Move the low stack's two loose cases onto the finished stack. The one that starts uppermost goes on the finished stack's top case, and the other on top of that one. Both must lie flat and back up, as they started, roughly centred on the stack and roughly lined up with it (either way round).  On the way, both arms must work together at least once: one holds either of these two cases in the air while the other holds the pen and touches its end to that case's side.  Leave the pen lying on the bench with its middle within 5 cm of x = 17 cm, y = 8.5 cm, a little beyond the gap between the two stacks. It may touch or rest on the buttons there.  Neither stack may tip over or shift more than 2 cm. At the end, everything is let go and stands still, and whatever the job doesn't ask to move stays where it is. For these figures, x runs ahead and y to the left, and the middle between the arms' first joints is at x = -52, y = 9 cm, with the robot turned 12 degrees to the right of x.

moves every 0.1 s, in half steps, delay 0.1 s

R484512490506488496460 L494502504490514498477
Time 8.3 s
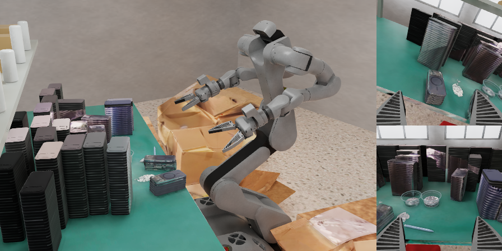C520 R487662764412536470467499594119e645619798 L531667646412539472459470586119e678618710

R469522480511476493460 L486502508479526499477
R460518470513470494460 L475504516473532499491e526514401
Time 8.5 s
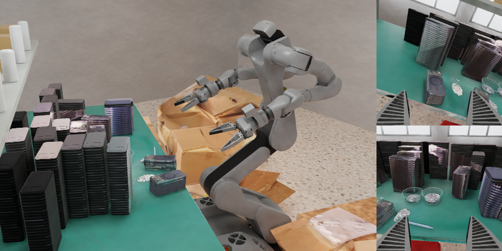C520 R486665764415540466462497592088e641623801 L531667646411539476464475590100e679619707

R460518470513470494460 L469504521473534499500e520518394
R461520473511470493469 L468504524474534497500
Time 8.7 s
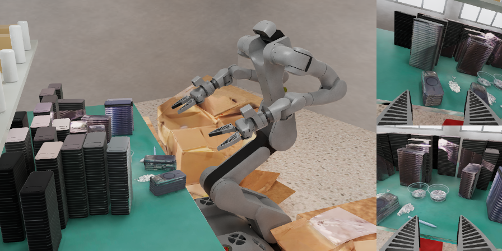C520 R483667761420544460452494588055e632634806 L528668647409537482474484595096e681621698

R461520473511468493492 L466502522473534499500
R462520475514470492500e371550572 L467504520473534499500
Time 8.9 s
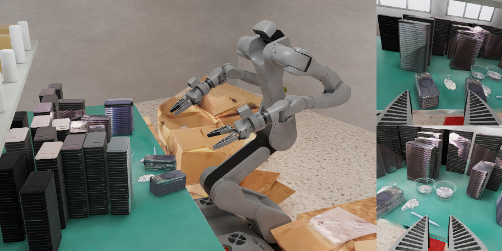C520 R479670759426548453443492582034e621642812 L525668649408537489486493599096e682623689

R463520478515470493500 L467504520473532499500
R465520481515468495500 L467504520473532499500
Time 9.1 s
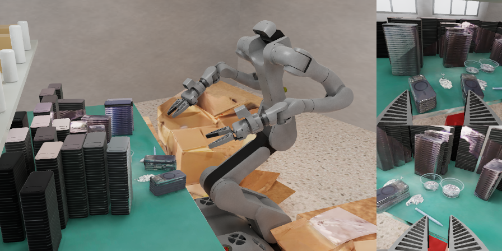C520 R476673757433553448434491575034e608646819 L522669651407537497497502600096e681625681

R466520483515470495500 L467504520474534497500
R467520486515470493500 L467504520474534497500
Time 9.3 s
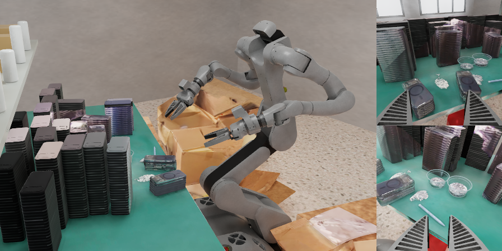C520 R473675755441557444426489567034e596647825 L519670652408538504509511599096e679626673

R469520485514470492500 L468508518473534499500
R472522483514470492500 L470510517473534499500
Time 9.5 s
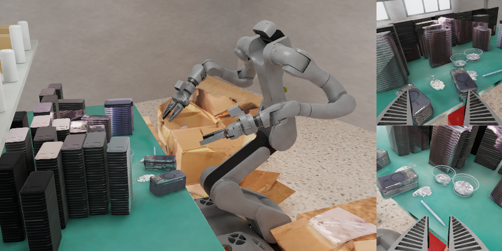C520 R470679754451563440418489556034e583646832 L516671655409540513523522595096e676628662

R474520484514470492500 L469506516473532499500
R473516486515468495500 L468504518473532499500
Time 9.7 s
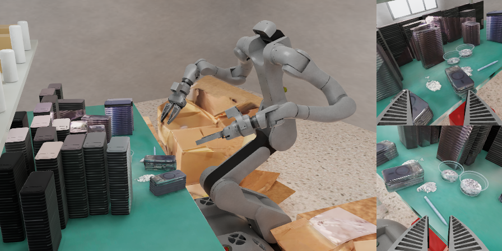C520 R469681752457567439413489549034e575644835 L513671656411542518531528591096e673628656

R471516487515468495500 L468504518473534499500
R472514490513470494500 L470506519473534499500
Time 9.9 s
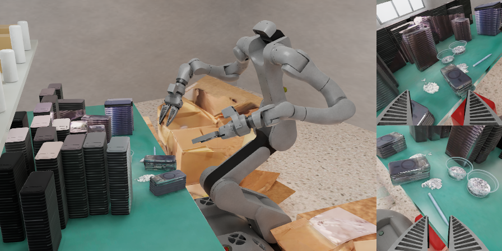C520 R467684751467571438408490538034e565640838 L510672657414544524541536584096e668628648

R469510493513472494500 L468508518471534498500
R471510492515470495500 L469508516471534498500
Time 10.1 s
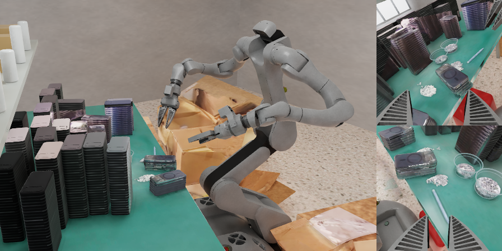C520 R466687750476575438404492527034e556636839 L507673659417548529551543574096e663627640

R469504493514470497500 L469506514473534499500
R462498494512472496500 L469506514473532499500
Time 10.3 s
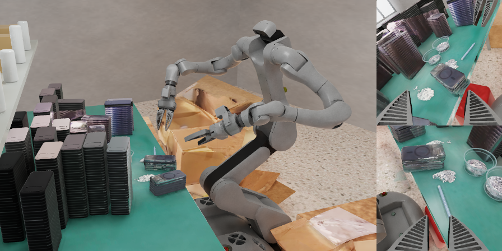C520 R465690748486579440401495516034e547632839 L504674661421552534560549564096e657625633

R459498496512472496500 L467506514470532500500
R455490494513472500500 L467506514470534500500
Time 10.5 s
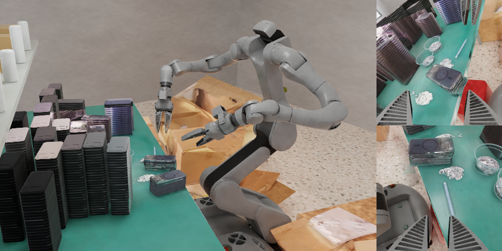C520 R465693748496582443400498505034e539629837 L502675663426555538567553552096e650623627

R459488489511472500500e419472460 L469506510471534498500
R465492485504484501500e446476474 L466504507470532500500
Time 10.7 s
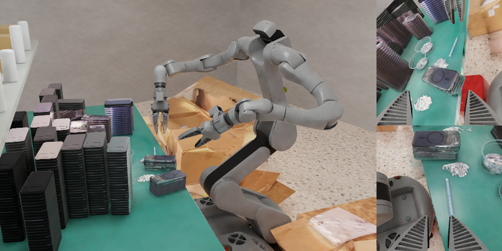C520 R463695748504585447400501494034e532627833 L499676665432560542573557538096e642619621

R455486488500496506500 L464502506472532500500
R476502491 L464500504472532500500
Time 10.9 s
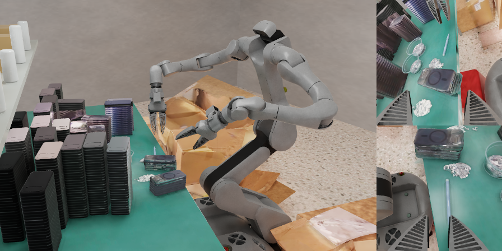C520 R460695747505586449400500490034e527625831 L496678667437565544577559524096e634616616

R486512491 L461496501470532502500
R488512493e487486500 L459494502470532502500
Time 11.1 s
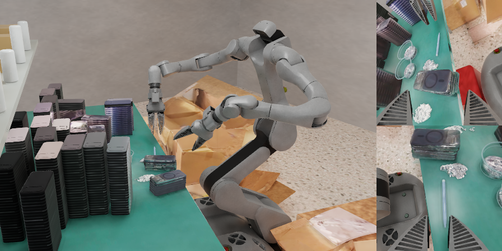C520 R457696746505586448400500490034e526625829 L493680670445571544581559505096e624613612

R488512491e485482501 L455490501471532502500
R475500497 L454488502473532503500
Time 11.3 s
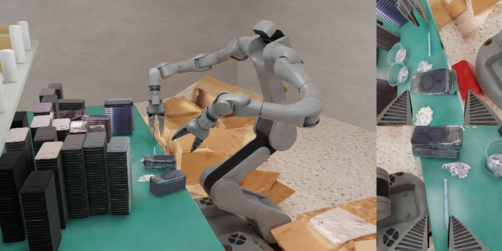C520 R458698745506586449401501490034e525625829 L491681670450575544581558494096e617613611

R481504493 L455488507475532504500
R490510492 L455492511475532504500e412484495
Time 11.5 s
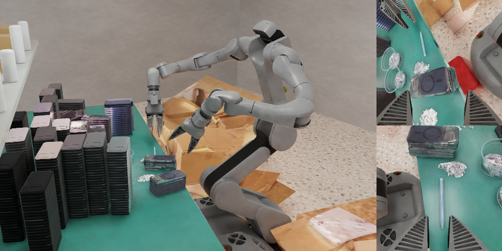C520 R456698745505586449401500490034e524624829 L488682671455579542580556479096e609613610

R489510494 L457496512473532503500e410476497
R489508496e489488500 L454490502471532504500
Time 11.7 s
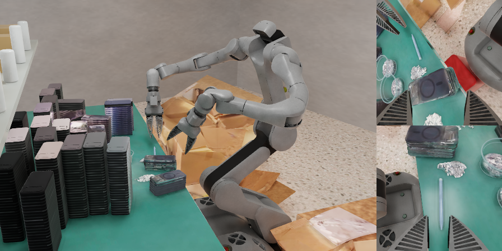C520 R455700745505585448400500490034e524624828 L484684674462584539576553462096e598612611

R491508495e489484502 L458494510473532503500
R482496498 L460498515474532501500
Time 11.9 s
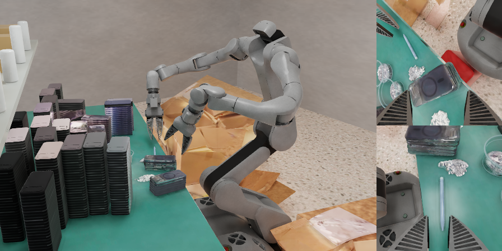C520 R456702744506586449401501490034e523624828 L482684674465587536572549451096e591611611

R486500497 L464502517475532499500e409460516
R493506495 L464502517475534499500e408448518
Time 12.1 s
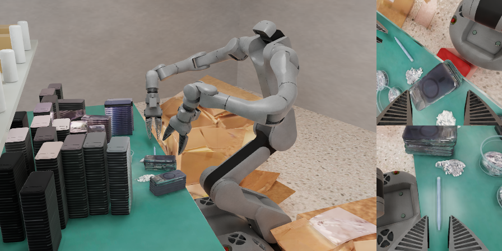C520 R454701744505586449401500490034e522623828 L480686676470590532566543439096e583610613

R493506495 L451490506473532503500
R493504495 L456496509473532503500
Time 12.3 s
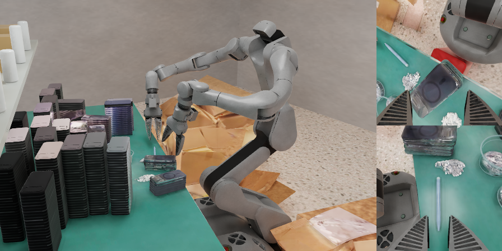C520 R454702744505585448400500490034e522623828 L476687678474593527559537428096e574606615

R495504496e493488502 L466504517474534501500
R494504498e492486504 L467506514475532499500e421446541
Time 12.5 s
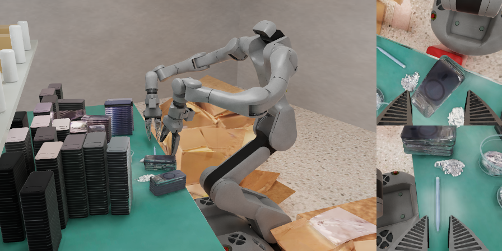C520 R454703744505586448401500490034e522623827 L473688680477595521550530419096e566603619

R487492500 L464500510477530500500
R490494498 L468492507484520503500
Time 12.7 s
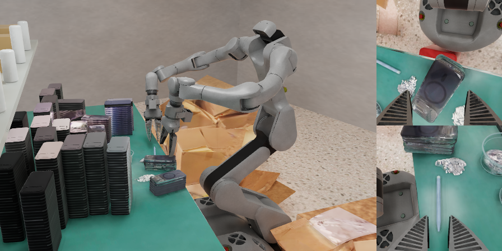C520 R454703744505586449401500490034e521622828 L471690681481597515541522411096e559599623

L478498509487516502500
L485506505485516499500e462454529
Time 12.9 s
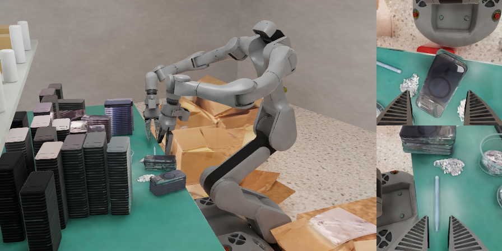C520 R453703744505586449401500490034e521622828 L468690682481598510534516407096e553595627

L485504505487516500500e464446529
L477488504490514503500
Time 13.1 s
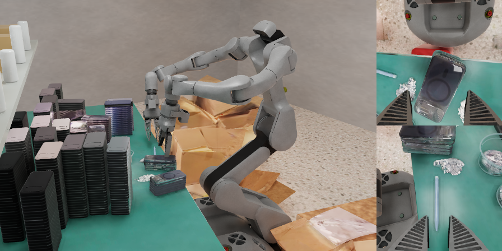C520 R453703744505586449401499490034e521622828 L468692683483598507530512405096e550592629

Re495488502 L485492505493510502500
R499500497e494486504 L492502505489512500500
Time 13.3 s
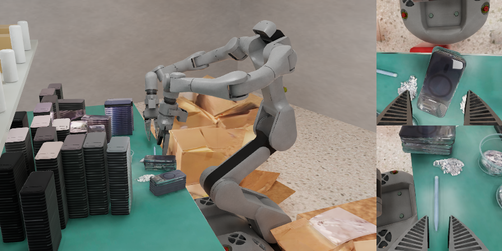C520 R454704743506586448401500490034e521621828 L466691684482598505525509404096e547589632

R491494501 L491504501485518499500e469456538
L490504503484522498500e463446548
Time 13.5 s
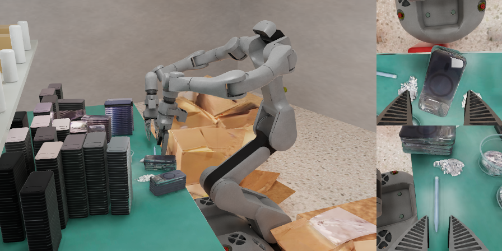C520 R453703743505586448401499490034e521621828 L466692684483599502521505402096e546587634

L480486503490514503500
L489488507497506501500
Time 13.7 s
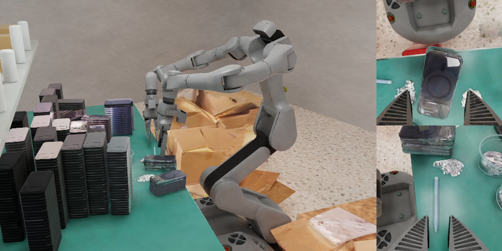C520 R453703743505586448401499490034e521620828 L465693684483599498515500401096e543583638

Le495488507
hold
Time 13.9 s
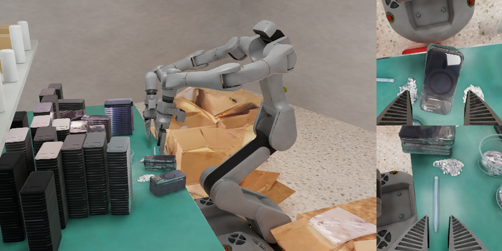C520 R453703743505586448401499490034e521620828 L465692684483599497513499401096e542581639

L496498501
hold
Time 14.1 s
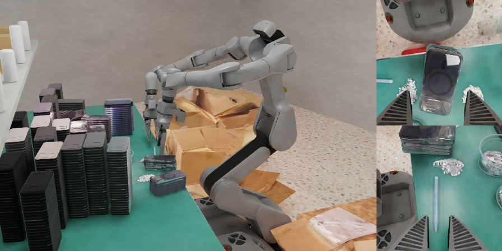C520 R453703743505586448401499490034e521620828 L464692684483599497513499401096e542581640

hold
hold
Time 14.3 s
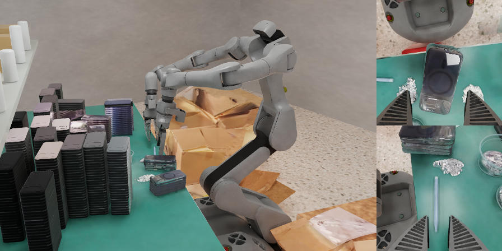C520 R453703743505586448401499490034e521620828 L464692684483599497513499401096e542581640

hold
hold
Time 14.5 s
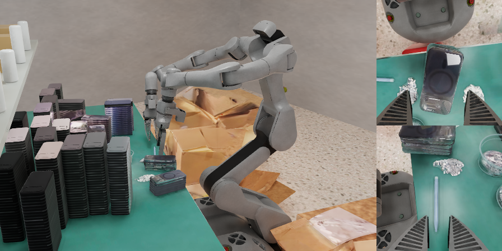C520 R453703743505586448401499490034e521620828 L464692684483599497513500401096e542580640

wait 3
R505508493 L507508498500516500500
R509514486 L512518496498534499500
R513520483 L508528490498524499500
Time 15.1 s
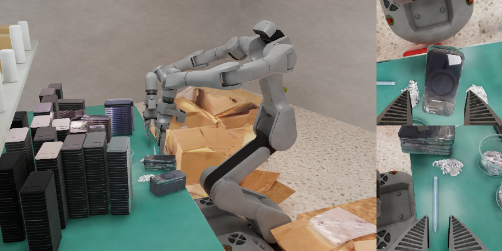C520 R453704743504585448401499490034e521620828 L465693685483599499505500400096e542580640

R513524488 L503528492500506500500e496496505
R509522493 L501528496e495496507
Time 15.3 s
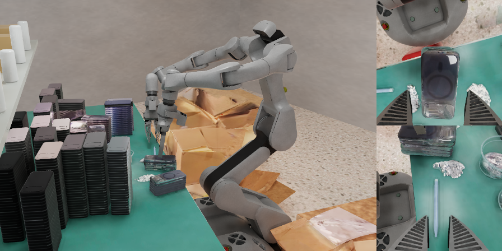C520 R454705741504585448401499490034e521621827 L466696684483599500498500400096e541581640

R506516500 L491508497
R504518499 L492508499
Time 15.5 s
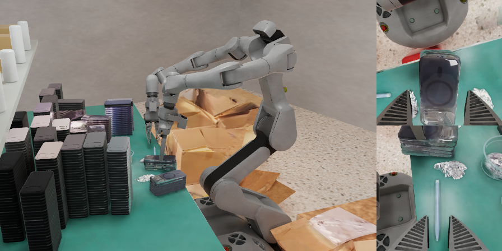C520 R454706740504585448401499490034e521622827 L466698684484599500498500400096e541580641

R505520498 L492512497
R505520498 L494514498
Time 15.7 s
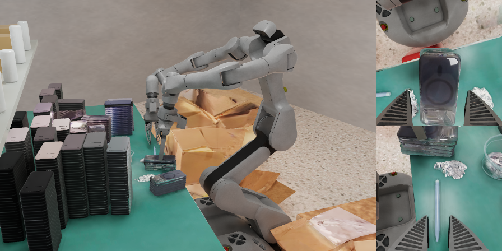C520 R454707739504585448401499490034e521622827 L465699684483599500498500400096e541580641

R503518499 L496514499
R503518499 L498514499
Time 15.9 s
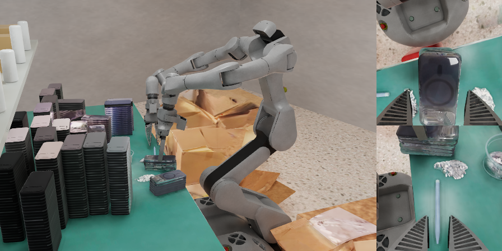C520 R454708738504585448401499490034e521623826 L465700684483599500499500400096e541581642

R503518497 L498514499
R505518498e495498496 L496514499
